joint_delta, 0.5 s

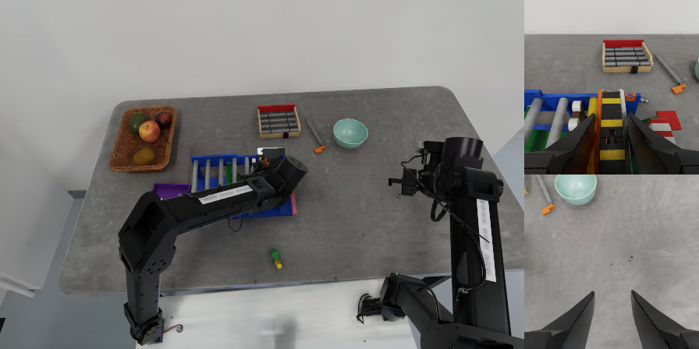R joints -21 54 63 -62 -8 -6, 238 -375 231, 55 -11 -83, -20 -98 0, 36. L joints -57 110 81 -14 -45 -34, 381 -34 165, 87 -2 -50, -3 -100 -1, 30. Camera -134 23 865, 57 -4 -82, -8 -100 -1

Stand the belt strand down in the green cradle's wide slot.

R500500500500500500501 L500510484524501501470
